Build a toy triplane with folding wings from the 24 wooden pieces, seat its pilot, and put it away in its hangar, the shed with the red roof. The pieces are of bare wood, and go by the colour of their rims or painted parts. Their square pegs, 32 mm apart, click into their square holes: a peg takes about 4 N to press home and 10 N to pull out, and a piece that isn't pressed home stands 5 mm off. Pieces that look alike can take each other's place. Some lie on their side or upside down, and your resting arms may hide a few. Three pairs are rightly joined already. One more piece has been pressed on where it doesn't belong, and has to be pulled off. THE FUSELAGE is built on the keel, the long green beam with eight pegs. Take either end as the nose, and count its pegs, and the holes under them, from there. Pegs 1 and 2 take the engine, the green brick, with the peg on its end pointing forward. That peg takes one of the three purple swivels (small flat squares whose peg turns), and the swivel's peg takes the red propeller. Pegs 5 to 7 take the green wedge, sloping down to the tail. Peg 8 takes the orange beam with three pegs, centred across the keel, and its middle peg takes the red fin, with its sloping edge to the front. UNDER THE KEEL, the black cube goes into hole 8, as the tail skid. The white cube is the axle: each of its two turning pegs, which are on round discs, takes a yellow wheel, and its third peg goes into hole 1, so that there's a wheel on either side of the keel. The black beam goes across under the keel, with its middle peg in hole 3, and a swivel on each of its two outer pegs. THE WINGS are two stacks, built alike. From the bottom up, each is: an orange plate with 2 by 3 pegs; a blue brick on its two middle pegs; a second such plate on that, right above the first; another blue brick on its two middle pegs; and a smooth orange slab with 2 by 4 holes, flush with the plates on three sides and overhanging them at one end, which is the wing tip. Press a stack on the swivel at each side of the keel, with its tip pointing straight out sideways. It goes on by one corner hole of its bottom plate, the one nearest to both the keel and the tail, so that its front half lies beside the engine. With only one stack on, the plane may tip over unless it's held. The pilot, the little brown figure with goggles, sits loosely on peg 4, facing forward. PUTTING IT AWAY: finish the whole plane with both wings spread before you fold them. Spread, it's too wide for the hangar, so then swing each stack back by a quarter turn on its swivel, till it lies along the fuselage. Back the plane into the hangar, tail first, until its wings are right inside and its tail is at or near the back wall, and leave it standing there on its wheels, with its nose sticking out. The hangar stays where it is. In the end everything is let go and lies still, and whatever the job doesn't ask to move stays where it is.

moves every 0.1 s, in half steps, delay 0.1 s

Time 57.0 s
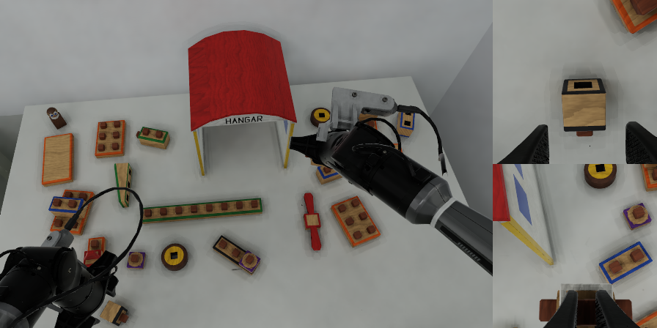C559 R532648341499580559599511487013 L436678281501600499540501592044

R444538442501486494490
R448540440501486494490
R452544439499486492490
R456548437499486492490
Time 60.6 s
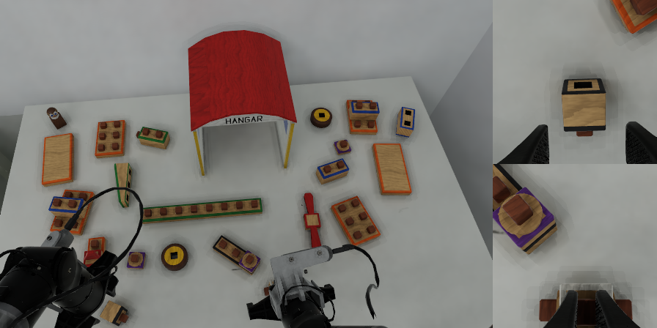C559 R513685291486582555598502521013 L436678281501600499540501592044

R504500502
hold
hold
hold
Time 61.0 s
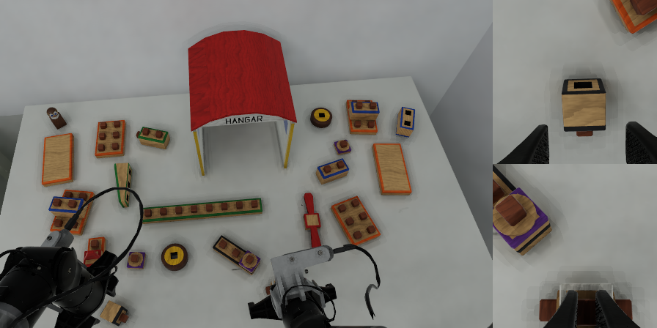C559 R514685292487582556598501521013 L436678281501600499540501592044

R500500500500500500514 L497502510506516501517
R500500500500500500514 L494504521510530501517
R500500500500500500511 L491504529514542501509
L488504533516544502500
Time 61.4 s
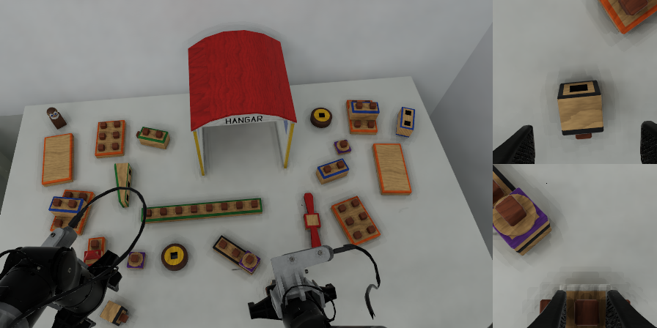C559 R514685292487582556598501521025 L435678283500600501549499587060

R505476486 L486506535516544502500
R511450471 L486506535518544504500
R524440478494500499500 L484506537517544506500
R535442494488500499500 L484506537517544508500
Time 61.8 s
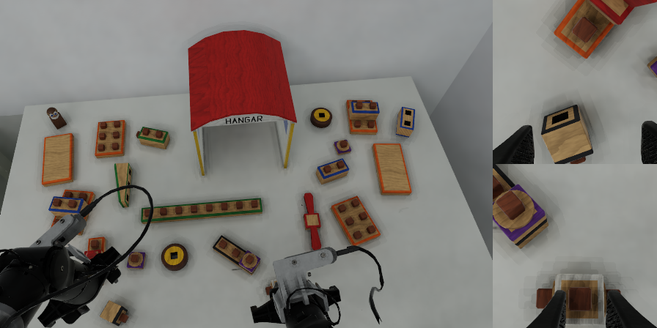C559 R516681289488582556598499522025 L433677288501599510569492572061

R543450517486498499500 L482506534515544510500
R549458531484496498500 L480506534517544510500
R551460535486494501500 L478504536517544512500
R549462535487490505500 L478502536519542514500
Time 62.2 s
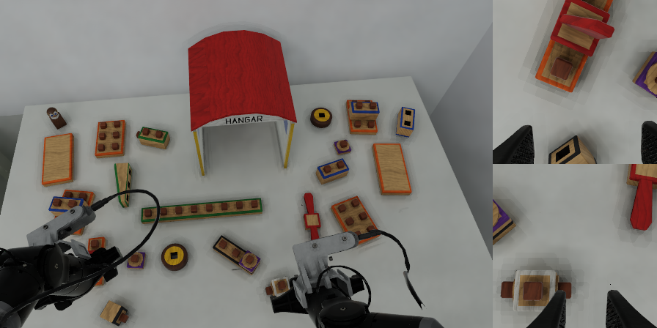C559 R525674292491586549598497522025 L430678292500598518585491552061

R545460533491488509500 L478502538519542514500
R541460532493486511500 L476500538518542516500
R537458530499484514500 L476498538518542518500
R533456530502482516500 L474496537520540520500
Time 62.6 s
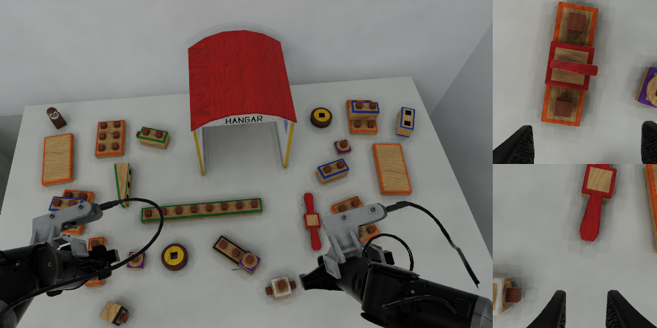C559 R536668297490590543597498526025 L427678297498597526596494528061

R529452531510482519500 L481498530517526514500
R525446533516482520500 L488500521511514507500
R519444534522482520500 L494500515508504503500
R512444535524484521500 L497500514506500501500
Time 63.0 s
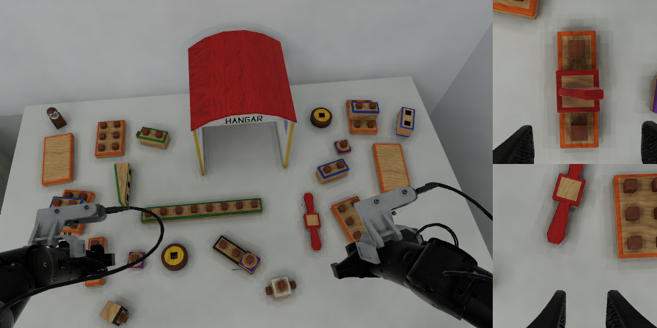C559 R546662301485589543594501533025 L424678299496595530599500513061

R504448535524486519500 L497500514508498501500
R497452532524490517500 L497498514508498501500
R493456531524492517500 L497498512506498501500
R489458531524494517500 L497498506
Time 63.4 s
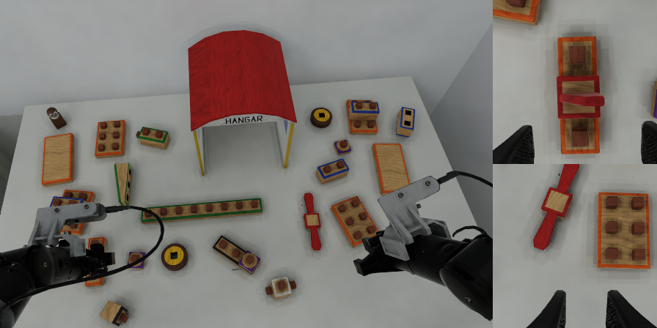C559 R551657302480586547592500539025 L424678300496595532599500513061

R487460531522496516500
R485460533522498516500
R485460533522498516500
R485460533522498516500
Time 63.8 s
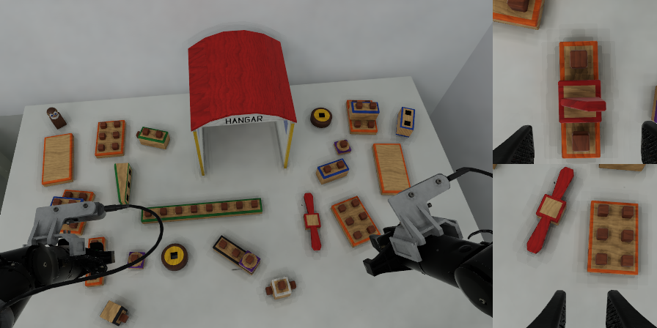C559 R553655303478584550591499542025 L424678301496594533599500514061

R485462533522498518500
R481466532520500518500
R479468532518500518500
R477468532518502516500
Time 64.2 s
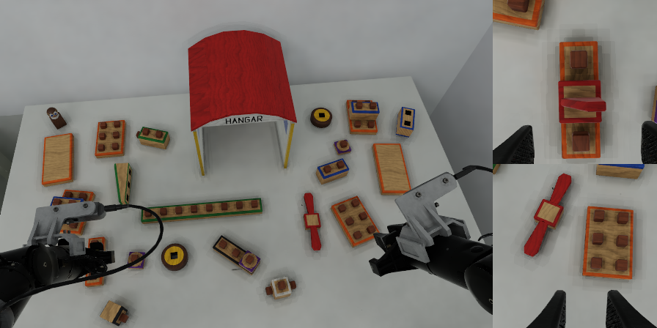C559 R555654303477583551590498544025 L424677301496594533599500514061

R477470532516502516500
R475470530516502518500
R475470530516502516500
R479472528517502514500
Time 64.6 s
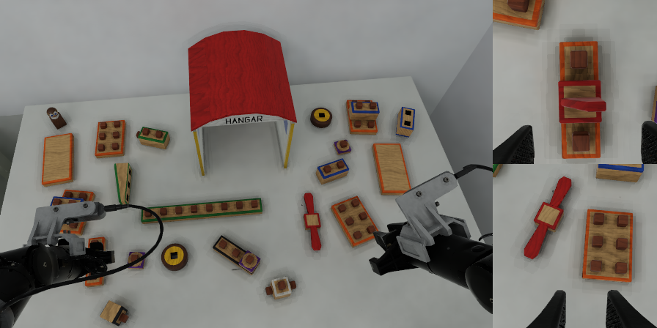C559 R554653304476582552590499544025 L424678301496594533599500514061

R483476524513502511500
R488482519509502509500
R491488511506500505500
R495492508
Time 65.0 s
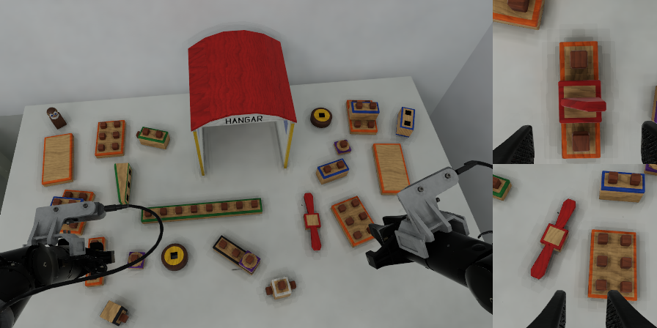C559 R552651306472578557590501543025 L424678301496594533599500514061

R497494506
R500496504
hold
hold
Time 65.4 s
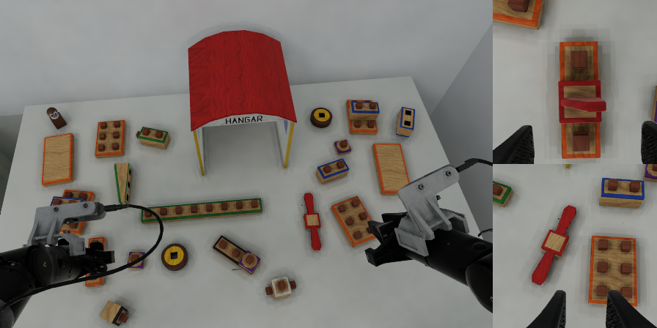C559 R552650307472577558590501543025 L424678301496594533599500514061

hold
L499520506
L497534512500502500500
L497538514
L497536514
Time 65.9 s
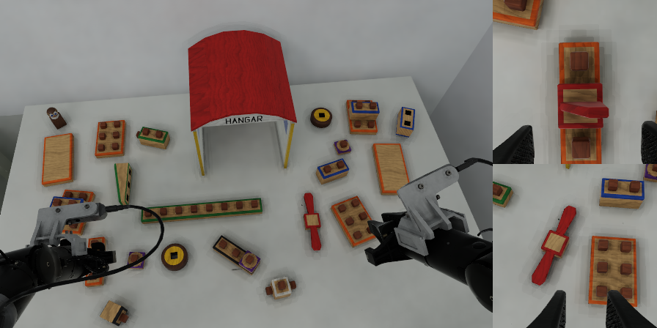C559 R552650307472577557590501543025 L424680302496594533599499514061

L497530512
L499526512
L499522510
L499520508
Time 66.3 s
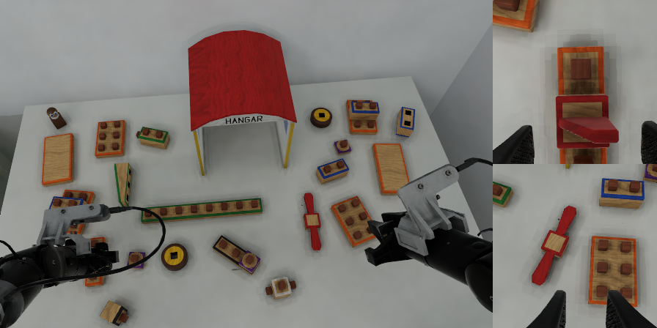C559 R552650307472577557590501543025 L423685303496594533599499514061

L499514506
L499514506
L499514506
L499514506
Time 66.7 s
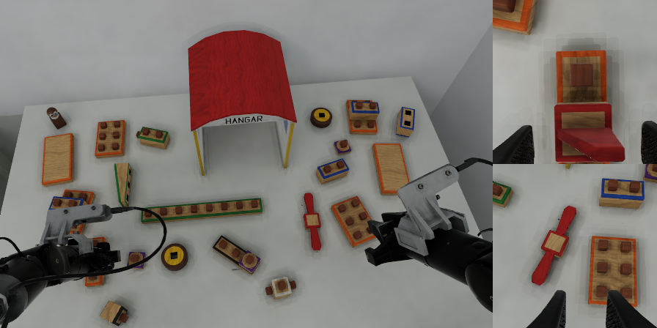C559 R552650307472577557590501543025 L423688304496594533599499514061

L500510504
L500506502
hold
hold
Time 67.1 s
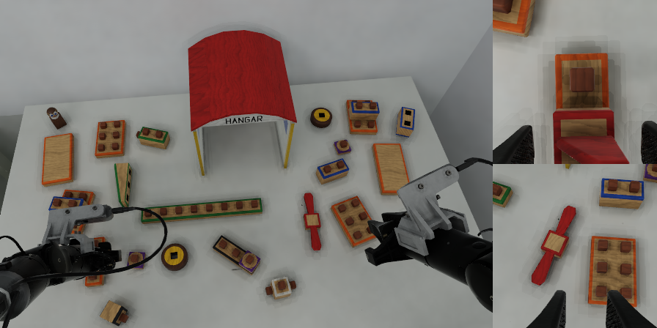C559 R552650307472577558590501543025 L423689305496594533599499514061

hold
L500500500500502500460
L500500500500502500460
L500500500500502500460
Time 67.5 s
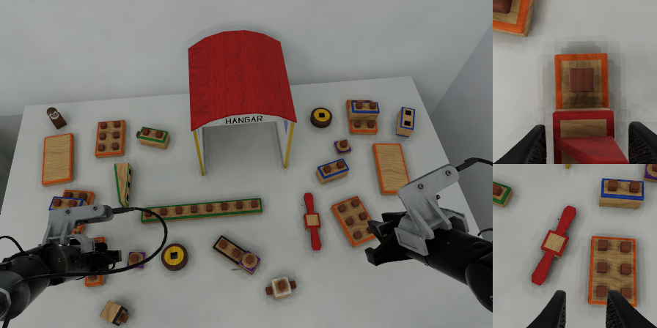C559 R552650307472577558590501543025 L423689305496594533599499513039

L500500500500500500470
L500500500500500500470
L500500500500500500470
hold
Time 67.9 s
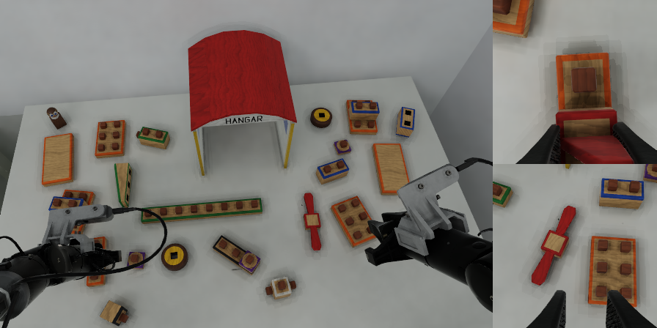C559 R552650307472577558590501543025 L423689305497594533599499513031

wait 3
L508472503
L517444508502502498490
L542424519504506496490
L561414531506508497490
L575428534504508496490
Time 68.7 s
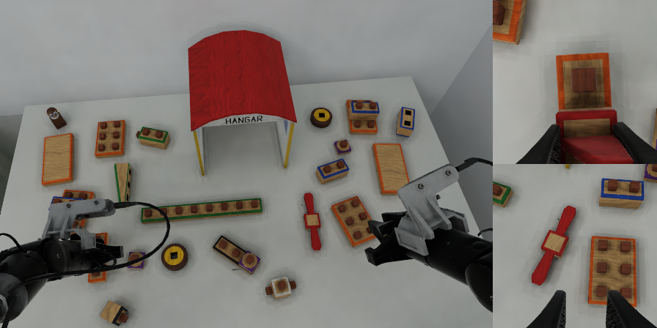C559 R552650307472577558590501543025 L427683306499594533599498511030

L577442532502506496490
L573452530502506498490
L575460532500506498490
L579468532498506500490
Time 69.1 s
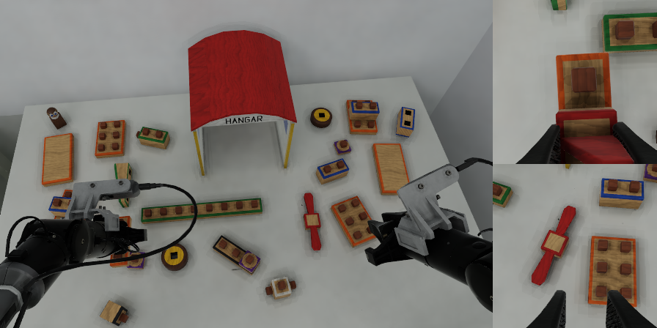C559 R552650307472577558590501543025 L440675311502594534600495507030

L579474530496504500490
L579480530496502502490
L581484531496502502490
L579486530496502504490
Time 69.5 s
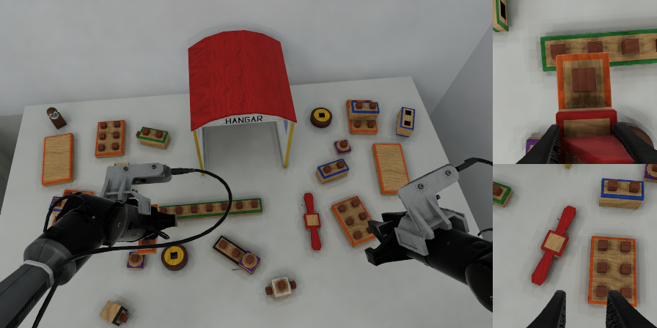C559 R552650307472577558590501543025 L453672316504595531600495505030

L579488530
L579490530497500506490
L579490530499500506490
L579490530501500506490
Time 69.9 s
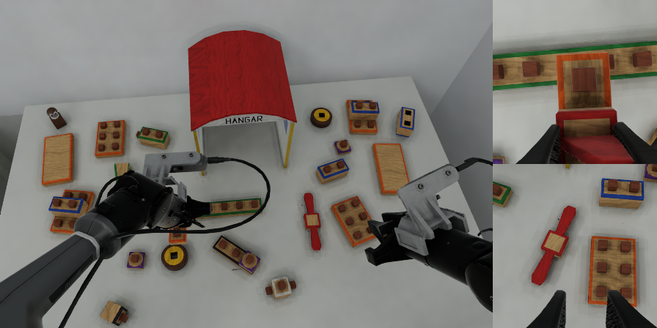C559 R552650307472577558590501543025 L467673321503596528600496504030

L579490528503498506490
L577488528503498506490
L577486528506498505490
L575484530508498503490
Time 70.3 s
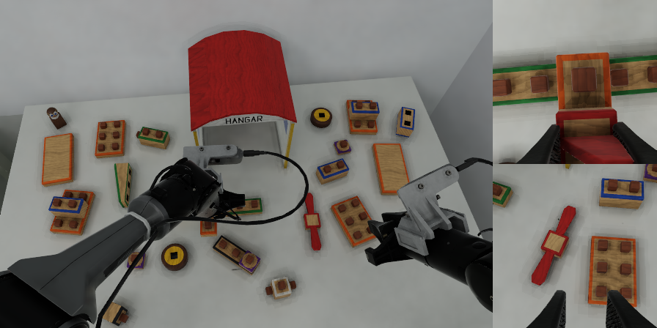C559 R552650307472577558590501543025 L481676325500596527600498504030

L570482527510496503490
L548478521508498503490
L538476518510498503490
L532472517510498503490
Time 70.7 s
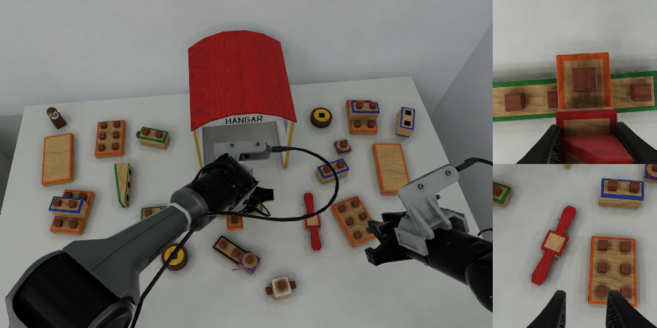C559 R552650307472577558590501543025 L492679329500596528600499505030

L532470517510498503490
L529468515510498501490
L523466512510498501490
L517464512510498501490
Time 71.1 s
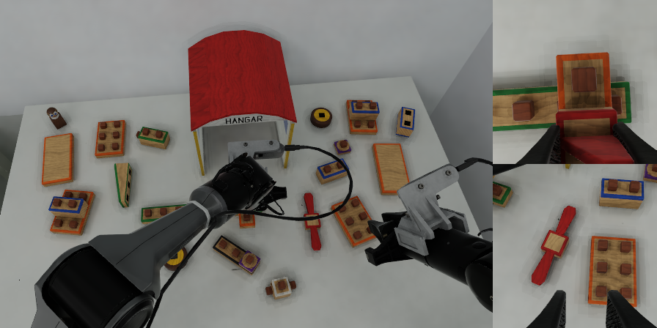C559 R552650307472577558590501543025 L498680331499596529600499506030

L513462511510500501490
L513462511510500501490
L513462511510500503490
L513460511510500503490
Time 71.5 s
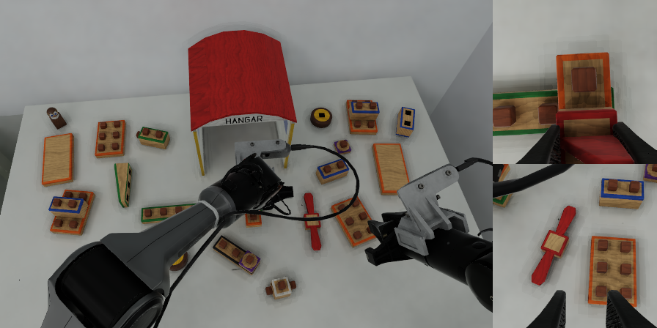C559 R552650307472577558590501543025 L501681332499596530600499507030

L507458509508500501490
L501456508508500501490
L497456508508500501490
L495456506508500501490
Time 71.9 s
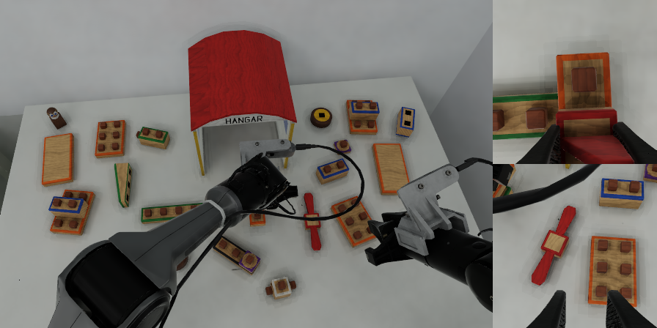C559 R552650307472577558590501543025 L503682332499595530600499507030

L495458506508500501490
L495458506508500501490
L497460506508500501490
L499466506508500499490
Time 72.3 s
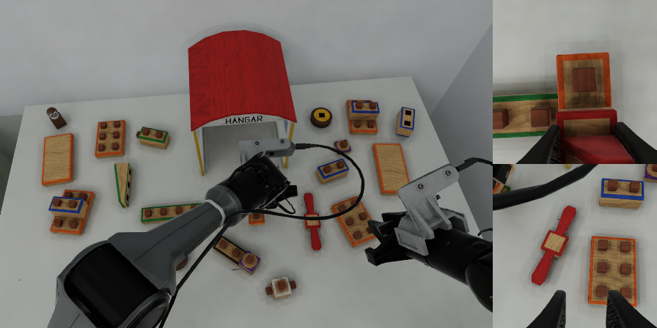C559 R552650307472577558590501543025 L502680332498595530600500507030

L500478504
L500492502
hold
hold
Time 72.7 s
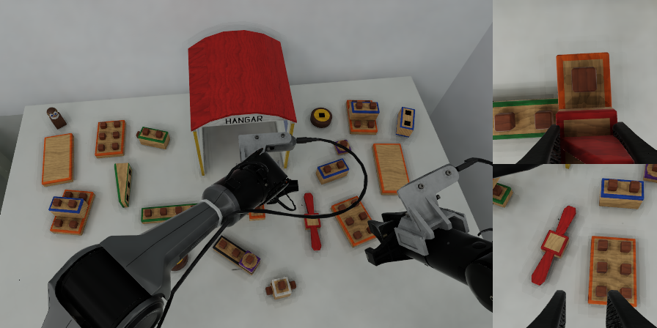C559 R552650307472577558590501543025 L502676333499594533600499507030

hold
L500506502
L500512502498498498490
L500518502
L500522502
L500528502
L498532502
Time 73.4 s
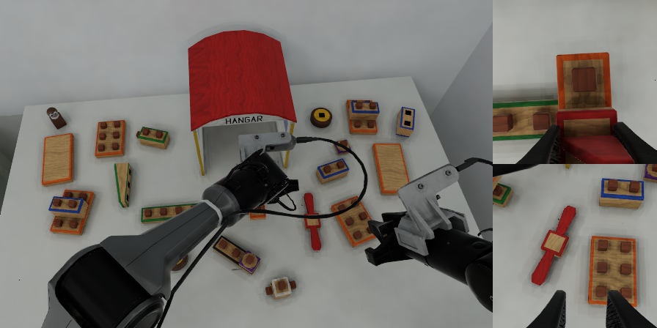C559 R552650307472577558590501543025 L503677334499594534600498507030

L496530502
L496526502
L496520502
L496518504
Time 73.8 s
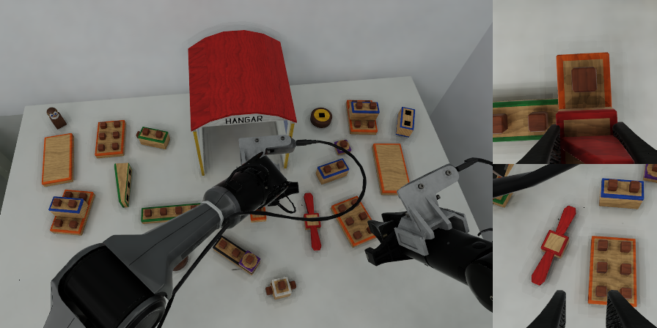C559 R552650307472577558590501543025 L503679333500594534600498507030

L496516504
L496516502
L496514502
L496508502
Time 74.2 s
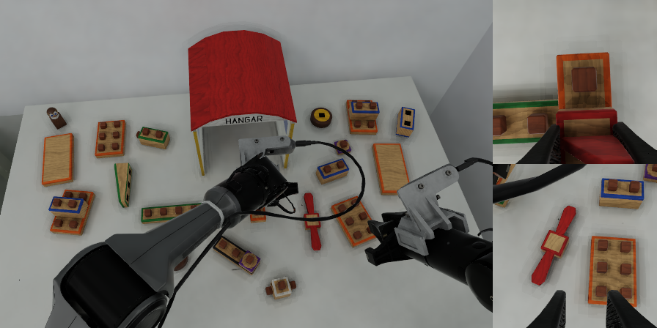C559 R552650307472577558590501543025 L503680333499594533600498508030

L498504502
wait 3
L500504498
L500508500502498502490
L500510500
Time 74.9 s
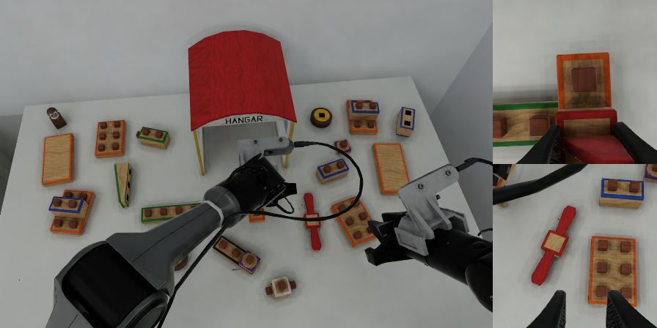C559 R552650307472577557590501543025 L502681334499594533600498508030

L500510500
L502506496
L504504496
L504506496
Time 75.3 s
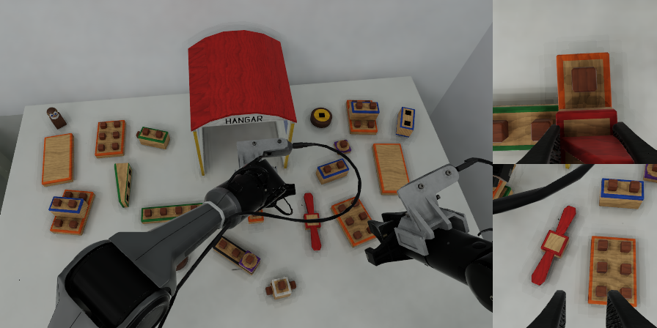C559 R552650307472577557590501543025 L502682334498594534600499509030

L504508496
L504506496
L504506496
L502506496
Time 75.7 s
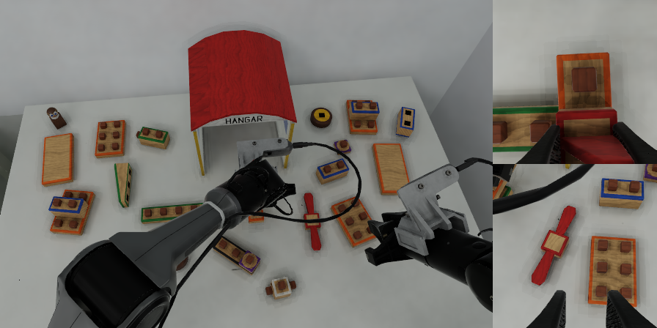C559 R552650307472577557590501543025 L502682334498594534600499509030

L503508494
L503508494
L503506494
L503506494
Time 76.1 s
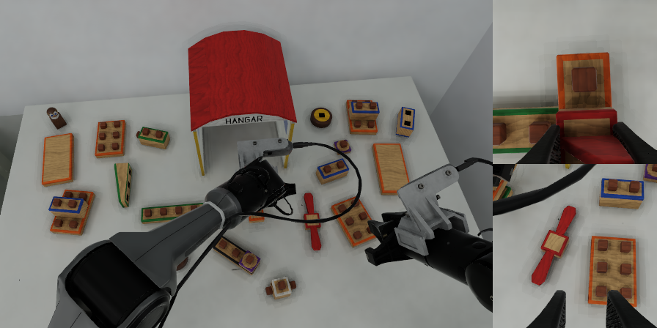C559 R552650307472577557590501543025 L502682335498594535600499509030

L500506496
L500506496
L500506496
L500506496
L500504496
L500504496
L500504496
L503506492496500500490
L505506488
L505506486
L506508485
L504508484
L505508486
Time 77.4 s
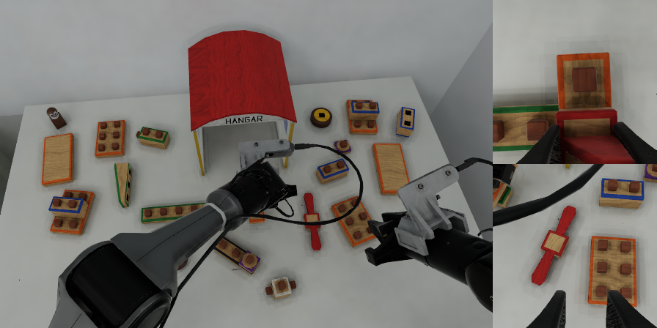C559 R552650307472577557590501543025 L502683333498594534600499508030

L505496494
L504496496
L502494500
L499492506
L499492508502500498490
L497492508
L497492506
L499492506
L499492506
L499492506
L499492506
L499492506
L499494506
L499494506
L499494506
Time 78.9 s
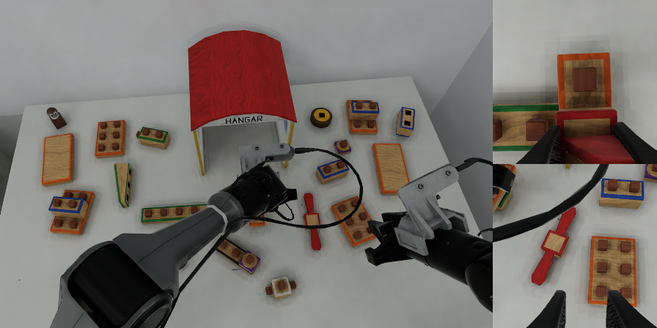C559 R552650307472577557590501543025 L502684333498594533600499508030

L500494504
L500494504
L500496504
L500496504
L500496504
L500496504
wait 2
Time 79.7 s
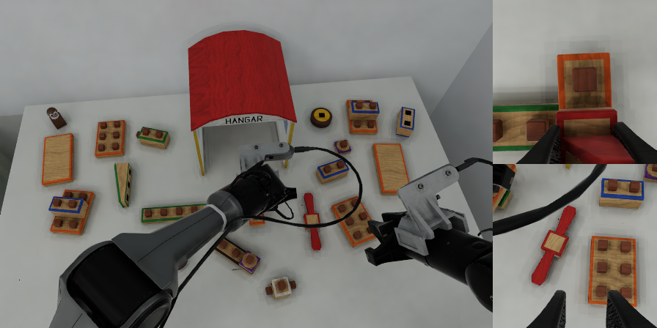C559 R552650307472577557590501543025 L502684333498594534600499508030

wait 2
L498504498498500502490
L498510496
L497516494496502502490
L497516492
L495520491
L495526489494500503490
L495524489494500503490
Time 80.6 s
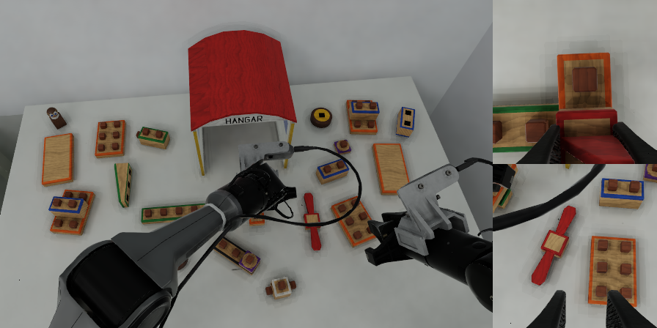C559 R552650307472577557590501543025 L502684333499594533600499508030

L493528487494500503490
L492534485491498505490
L492534485491498505490
L490538483489498505490
L488542479489498507490
L488542479489498507490
L486546476487498509490
L485548474487498509490
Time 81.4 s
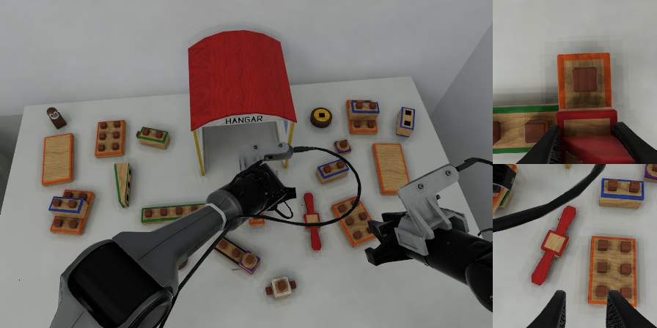C559 R552650307472577557590501543025 L502685333499594533600499508030

L485546474487498509490
L483550472485498508490
L481554470485498510490
L481554470485498510490
L477558467483498512490
L478564463481496512490
L478564463481496512490
L474568463480496514490
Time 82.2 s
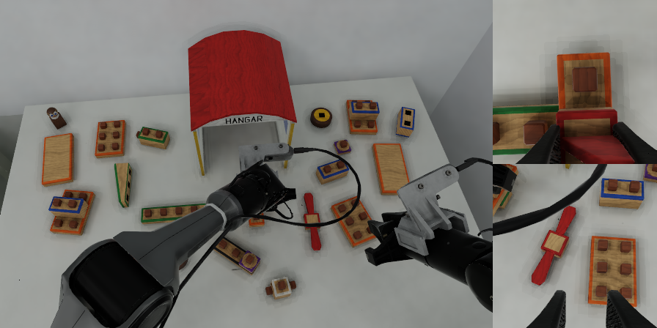C559 R552650307472577557590501543025 L502685333499594533600499507030

L472572459478496514490
L472572459478496514490
L500500500500500500490
hold
L496510496
L499510494
L499510494496500502533
L499510494498500502533
L498508496498500502527
L498504498498500500507
hold
